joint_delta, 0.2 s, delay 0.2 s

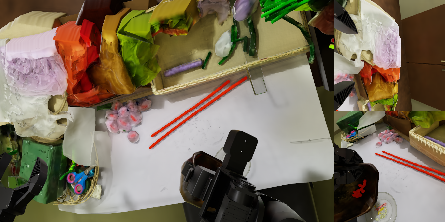R joints 19 -24 22 -131 -120 21 -70, 242 -16 127, 17 57 -81, -57 -61 -55, 5. L joints 24 15 29 -153 4 70 -40, 372 331 252, 79 -22 -58, -27 -96 -1, 94. Camera 394 -284 855, -1 37 -93, -24 -90 -36

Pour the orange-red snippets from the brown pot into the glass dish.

R504507498502497497503495
